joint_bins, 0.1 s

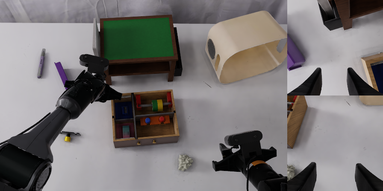R joints 6 60 -23 6 14 -6, 259 -230 138, 68 18 -71, 25 -97 -1, 50. L joints -25 111 -82 17 45 -22, 438 164 107, 41 8 -91, -16 -97 -16, 31. Camera -9 8 972, 45 1 -89, 2 -100 0

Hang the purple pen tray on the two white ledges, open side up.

128 128 128 128 128 128 128 132 129 128 129 128 116 83
